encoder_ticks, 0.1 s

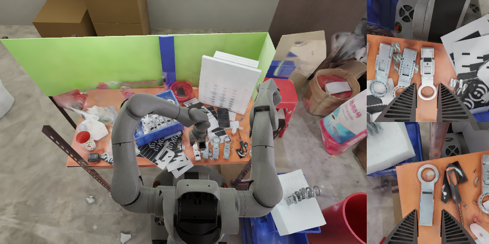R joints 34 -3 153 -42 -22 68 -46, 503 -388 60, -15 3 -99, 9 100 1, 49. L joints -46 10 129 -108 -14 7 -53, 433 -23 70, 14 3 -99, -19 98 0, 45. Camera -171 36 1246, 54 2 -84, 3 -100 0
2431,2017,3786,1573,1801,2823,1526,49,1529,2163,3514,823,1889,2133,1446,45

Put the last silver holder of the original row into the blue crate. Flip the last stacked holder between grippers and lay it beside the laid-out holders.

2453,2022,3789,1492,1830,2797,1560,50,1549,2151,3524,821,1898,2152,1461,48
